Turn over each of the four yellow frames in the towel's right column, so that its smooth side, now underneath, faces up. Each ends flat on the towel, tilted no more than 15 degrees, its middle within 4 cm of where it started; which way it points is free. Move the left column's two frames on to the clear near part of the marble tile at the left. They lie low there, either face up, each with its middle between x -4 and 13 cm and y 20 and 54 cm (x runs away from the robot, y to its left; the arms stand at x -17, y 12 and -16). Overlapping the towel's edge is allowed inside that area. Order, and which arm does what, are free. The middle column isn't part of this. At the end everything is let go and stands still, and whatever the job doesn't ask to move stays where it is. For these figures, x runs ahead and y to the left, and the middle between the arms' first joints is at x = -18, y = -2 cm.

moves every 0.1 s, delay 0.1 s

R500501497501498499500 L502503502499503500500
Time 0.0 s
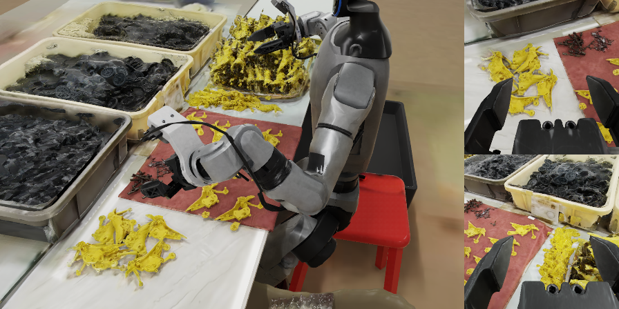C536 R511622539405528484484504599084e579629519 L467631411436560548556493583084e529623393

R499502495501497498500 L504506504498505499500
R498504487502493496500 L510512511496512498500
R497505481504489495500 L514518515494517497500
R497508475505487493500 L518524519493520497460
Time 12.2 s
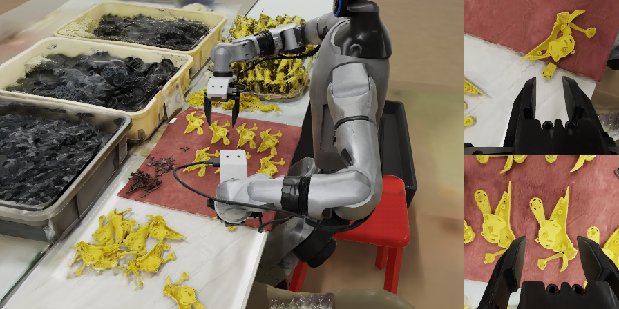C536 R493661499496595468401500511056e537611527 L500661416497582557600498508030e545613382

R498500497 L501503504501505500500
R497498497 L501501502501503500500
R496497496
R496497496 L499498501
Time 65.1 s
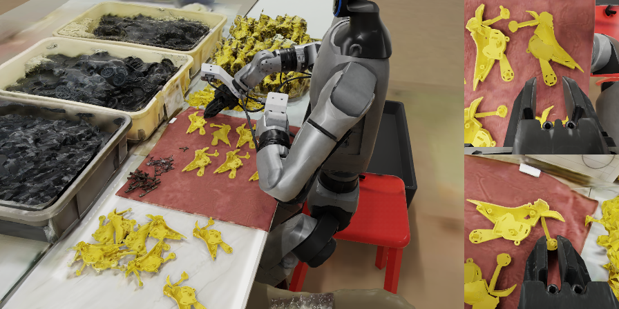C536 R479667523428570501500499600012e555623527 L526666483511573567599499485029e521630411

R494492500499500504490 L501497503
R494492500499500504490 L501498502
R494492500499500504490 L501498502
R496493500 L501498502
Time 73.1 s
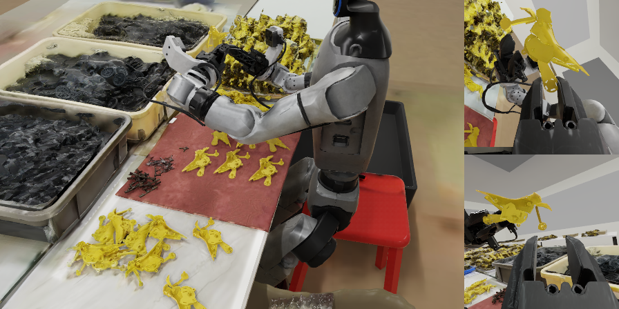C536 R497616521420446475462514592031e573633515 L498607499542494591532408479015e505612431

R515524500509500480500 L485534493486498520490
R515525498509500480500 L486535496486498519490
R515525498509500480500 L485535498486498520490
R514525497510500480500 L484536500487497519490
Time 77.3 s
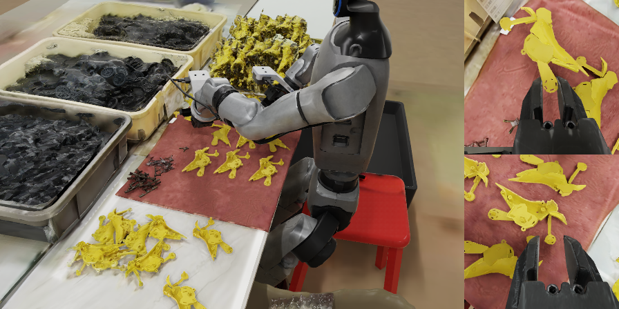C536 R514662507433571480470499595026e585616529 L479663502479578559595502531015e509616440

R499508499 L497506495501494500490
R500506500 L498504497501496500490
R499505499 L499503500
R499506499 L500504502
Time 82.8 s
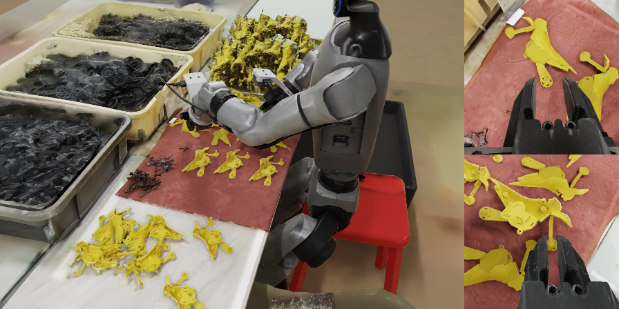C536 R513662506428566477469500595011e586617528 L478662500482576562594493534029e508617436

R490467503497495523490 L510471494512505481500
R490466503496495524490 L511469493512505480500
R490465503496496524490 L513468494512506480500
R490466503496496523490 L513468494512506480500
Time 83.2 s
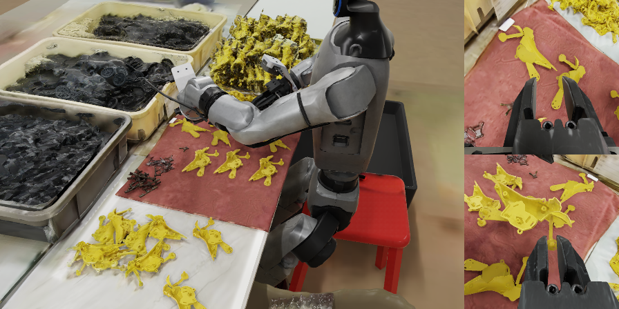C536 R510652507415544470465496593011e591615526 L480651497502568573591469527029e505613432

R491467503496496522490 L512469491512506480500
R491468504496496522490 L512469491512505480500
R491467504496496522490 L512468491512505480500
R491468504495496522490 L512468491512505480500
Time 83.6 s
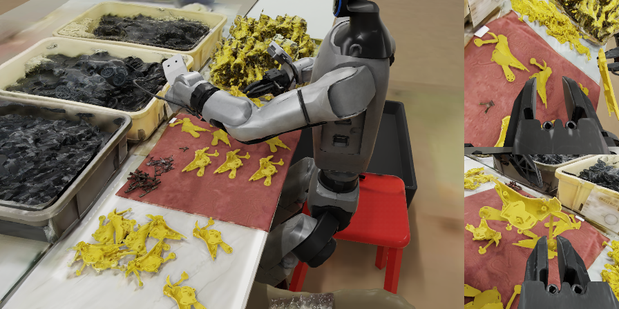C536 R506640508408518464462491592011e591618523 L485640494522555581583446514029e504609429

R491468504495496522490e489518491 L512468490513505480500
R491469505494496522490 L512468491513505480500
R492469506495497522490 L512467491513505480500
R493469506495497521490 L512467491512505480500
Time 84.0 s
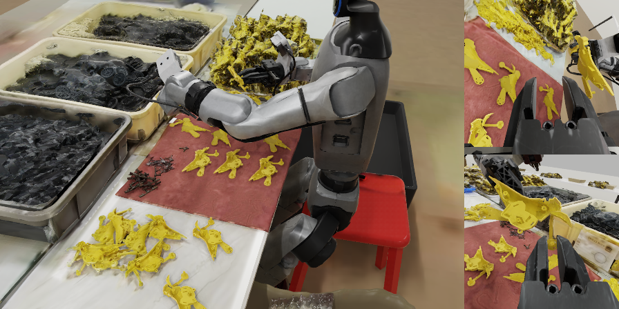C536 R503629509410490459460485591011e586624521 L489629492538535586568427500029e503607427

R493469505495497521490 L513467491512505480500
R492470505494496522490 L514466493512505480500
R492471506494496522490 L514466493512505480500
R492471507494497521490 L515466495513505480500
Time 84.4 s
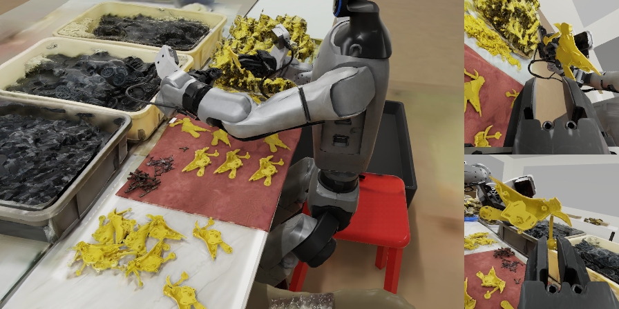C536 R499617510418464455460480589011e578629520 L494618489549513586549414485029e503606426

R492471507494497521490 L516467497513505480500
R493474505495497520490 L517471501513506480500
R494477505495497519490 L517475505512506481500
R496485504496497514490 L512483506509504486500
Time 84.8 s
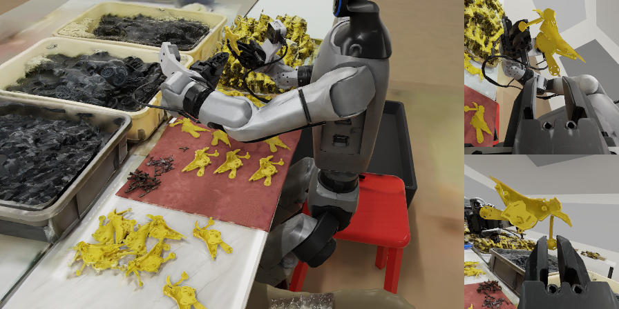C536 R496607511433441455462475589011e566632518 L499607489554488583528409469029e503607426

R497490503497498510490 L508489504507503490500
R499496502498499505490 L504495502504502494500
R500498500499499503490 L502498500501501496500
hold
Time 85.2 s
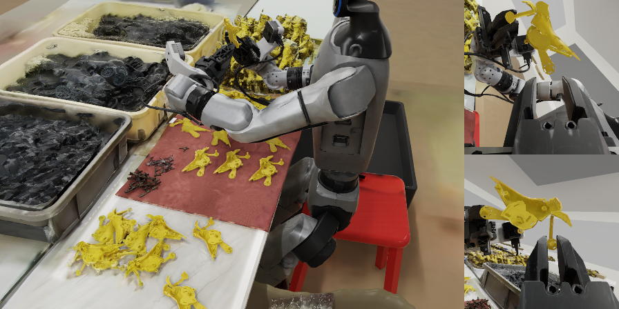C536 R495604513441433455463473589011e560632517 L502604491555477580518409462029e504609428

R499498499
R499498498
R499498498
hold
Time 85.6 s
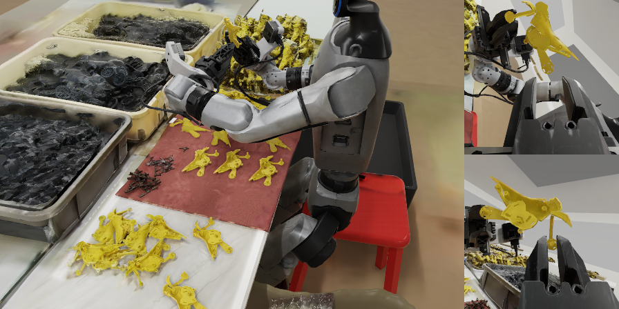C536 R495603513442432455463473589011e559632517 L502603491555477580516409462029e504610428

hold
hold
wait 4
L503498506
L506496510
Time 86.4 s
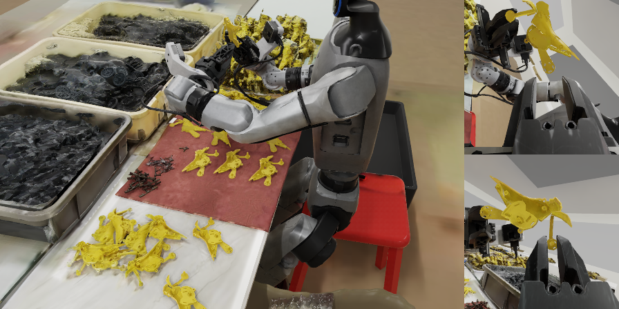C536 R495603513442432455463473589011e559632517 L502603491555476580516409463029e504610428

L506496509
L506496508
L506497508
L506497508
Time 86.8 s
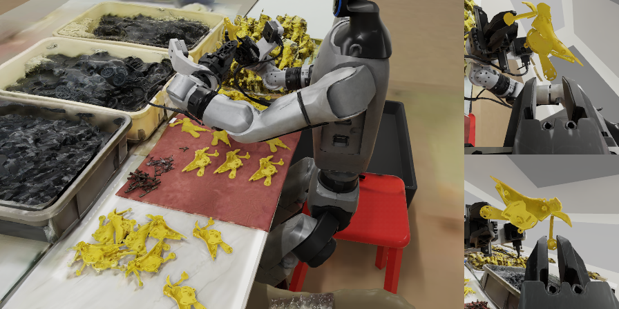C536 R495603513442432455463473589011e559632517 L504603494554477581516409463029e504611430

L505497506
L505497506
L506497507
L505497506
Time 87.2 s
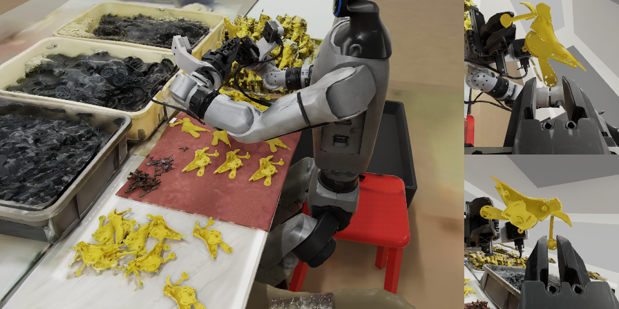C536 R495603513442432455463473589011e559632517 L505602496554477581516409463029e505612431

L503498503e499497498
L502499502e498497497
L502500502500500501471
L502499502501501501471
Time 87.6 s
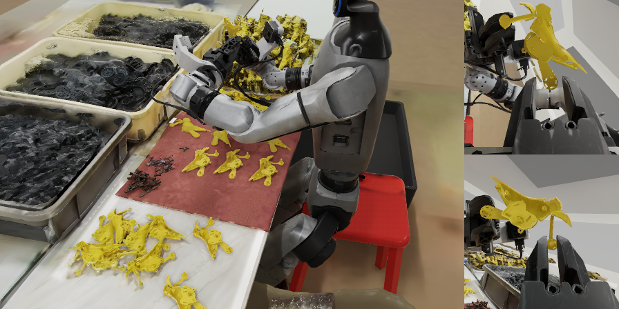C536 R495603513442432455463473589011e559632517 L506601497554476581515408463023e505611430

L502498501501501501484
L501500501500500501485
L501499501500500500485
hold
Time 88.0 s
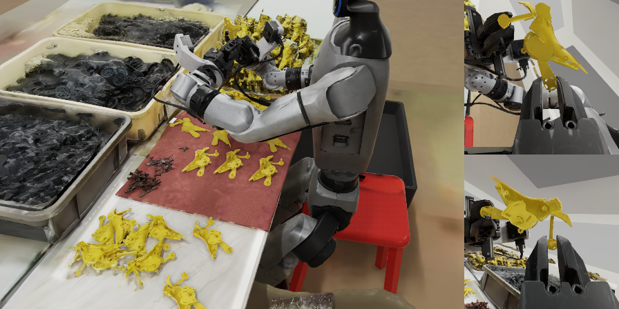C536 R495603513442432455463473589011e559632517 L506601497555476580516409462015e505611431

hold
hold
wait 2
R501501500500500499520
R501502501500500499520
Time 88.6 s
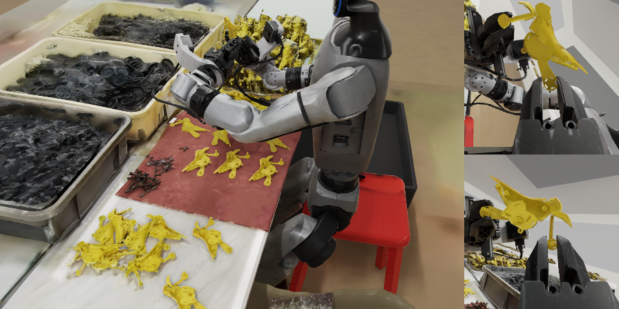C536 R495603513442432455463473589013e559632517 L506601497554476581516409462015e505611431

R505506504500500500514
R509510507
R508508509499503499500 L498503498499500502490
R506505508499504497500 L497504495498500505490
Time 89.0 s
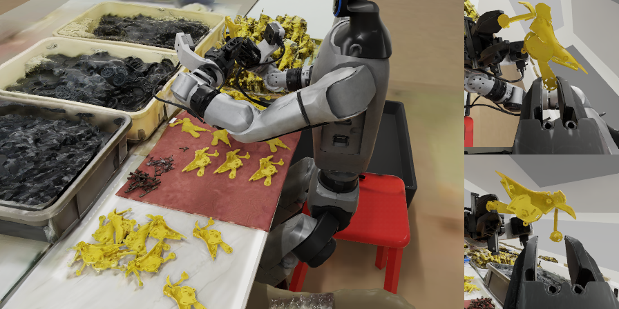C536 R497605513442433454461473588029e560633517 L507601497555476580516409462015e505611431

R505505507499505493500 L495514492495501512490
R506507507500506489500 L495521490494501517490
R506509508501506486500 L497529490492502521490
R506509508501506486500 L500534490492502522490
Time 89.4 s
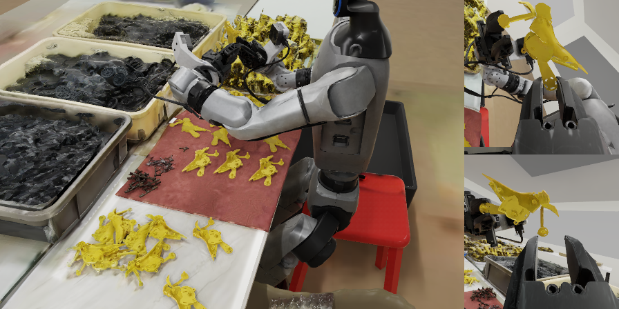C536 R499608516432438460465479591029e567632517 L505605494559487580528410465015e504608429

R504509510500507486500 L501536492492502522490
R503508512500507486500 L502536492493502522490
R501507515500507485500 L502537493492502522490
R500506517500508485500 L502537493492502523490
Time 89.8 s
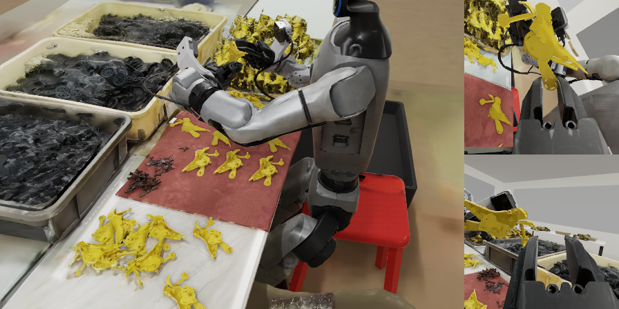C536 R500612519419452465468485594029e576629520 L506617491562510578549418471015e503608425

R498505518500508485500 L502537495492501523490
R496504518500508486500 L501537495492501523490
R493502519500509486500 L501537496493502523490
R492500519500509486500 L501537496493502523490
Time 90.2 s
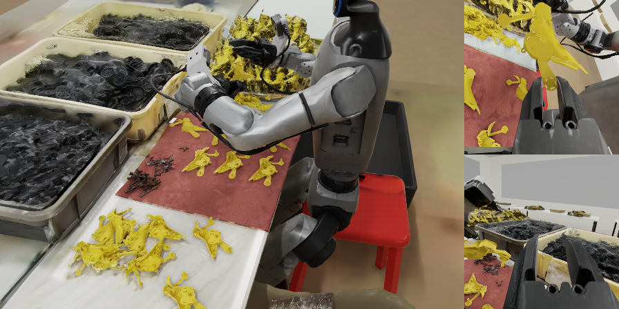C536 R498615524409469471473491596029e581624524 L508629489558532574568431476015e504610422

R491499519500509485540 L501537496493501523490
R491497519499509485540 L501536495492501523490
R490496518499509485540 L500535496492501523490
R490496517499509486522e499485511 L499536496493501523490
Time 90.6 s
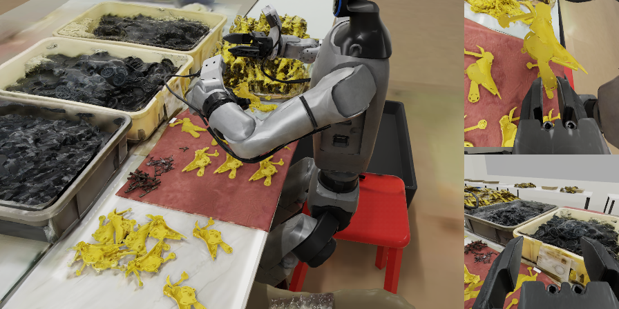C536 R495616529403488479480495598068e583618529 L509641488549553569584449479015e505612420

R489495517499509486509e496485511 L499536496493501523490
R489494517499509486500 L499536496493501523490
R489492515500508486500 L499535497493502523490
R490493514499508486500 L498535498493502523490
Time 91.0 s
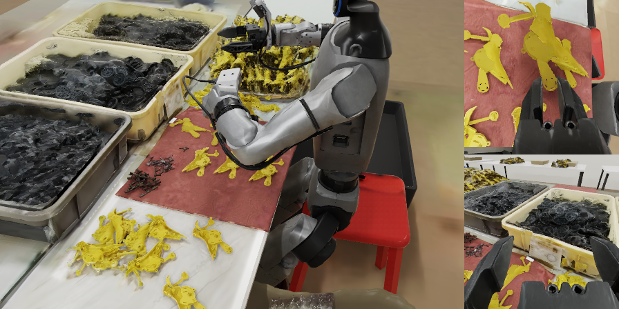C536 R490615533401506488488498599083e581612533 L510654487535570563594471480015e507615419

R493493511499507490500 L498532498493502523490
R496494509499506493500 L497530498493501522490e508515505
R499494507500504498500 L497522498495501517490e507513504
R499493507 L494515498496500514490
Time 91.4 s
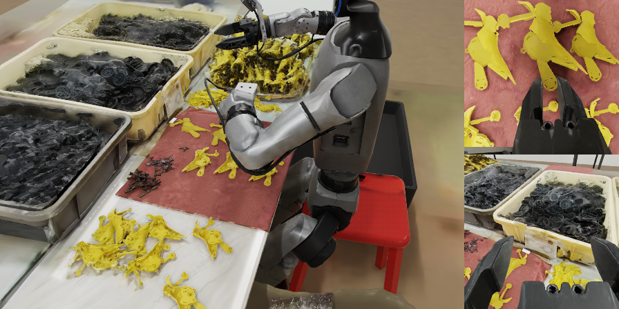C536 R488616534402520493493500600083e578607536 L511664486519581556597492478015e508619420

R500492506501502502500 L494510498498499508490
R500492506 L496510498499499504490
R500493506 L497508500
R500493506 L496507500
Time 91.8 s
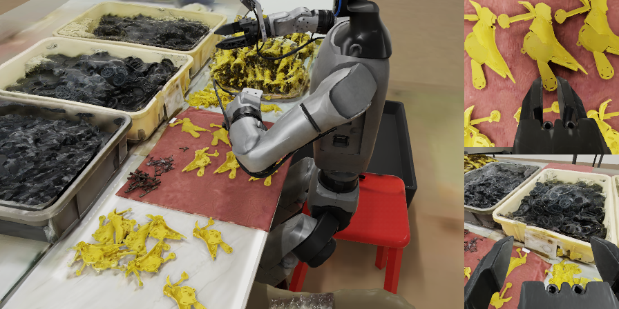C536 R488615535402520494494500600083e578607536 L510667485512584553597500478015e510621421

R500495505 L496505499500499502516
R500497504 L497503499500499501516
R500498503 L497503500500499501512
L497503500
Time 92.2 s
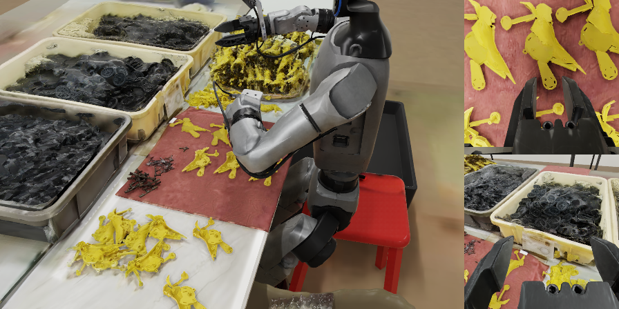C536 R488614536402519495495499600083e578606536 L510668486512584554597500477029e510621421

L497503499
L498501499
hold
L499495499
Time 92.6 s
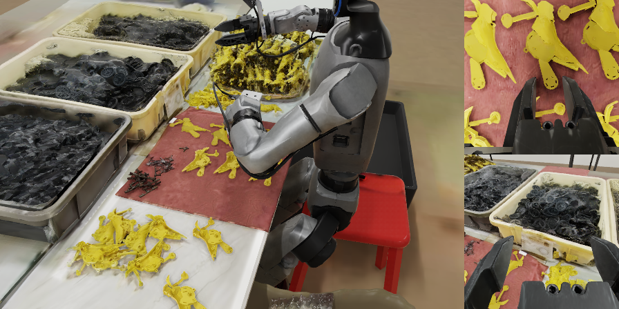C536 R488614536402519496495499600083e578606536 L509669485511584554598501478030e510621421

L499491498
L499478496
L499468493
L500461490500500499540
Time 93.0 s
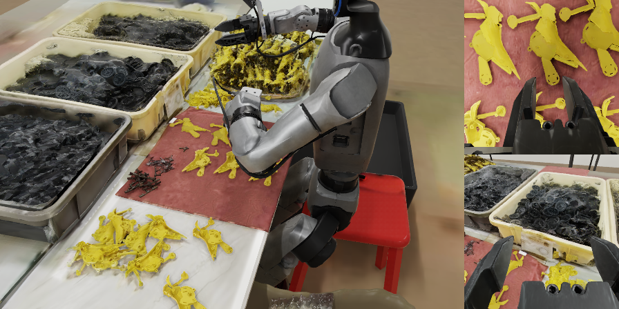C536 R488614536402519496496499600083e578606537 L508665484510584554598502478030e509619420

L501463489500500499540
L501467490500500499540
L502479494500500499521
L501483495500500499509
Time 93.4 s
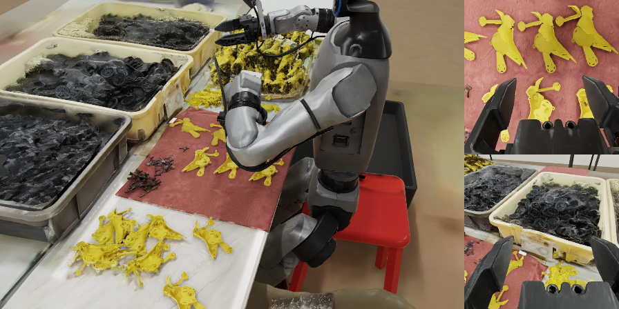C536 R488614536402519496496499600083e578606537 L508653481510584554598502479079e507614417

L500484494
L499483494
L500486495
L500488496
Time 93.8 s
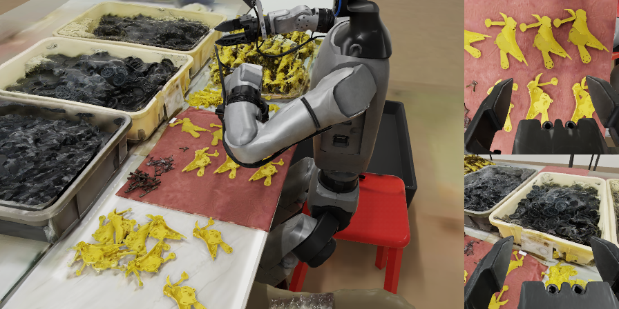C536 R488614536402519496496499600083e578606537 L508648479510584554598502479083e506612417

L499490496
L499490497
L499490497
L499490496e497487496
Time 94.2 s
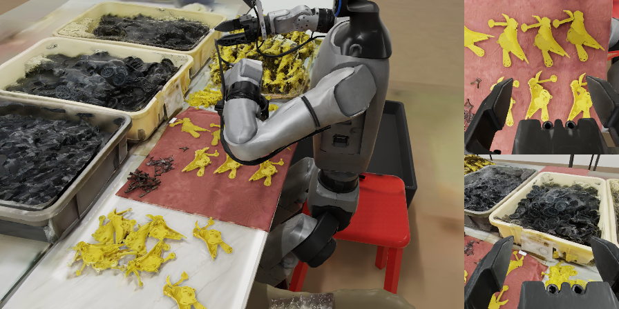C536 R488614536402519496496499600083e578606537 L508645478510584554598502479083e505610416

L499493497e497487495
L501497499
hold
hold
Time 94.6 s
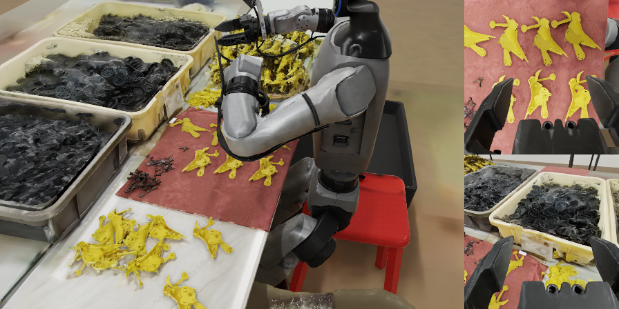C536 R488614536402519496496499600083e578606537 L508643478511584554598502478083e504607415

hold
hold
hold
hold
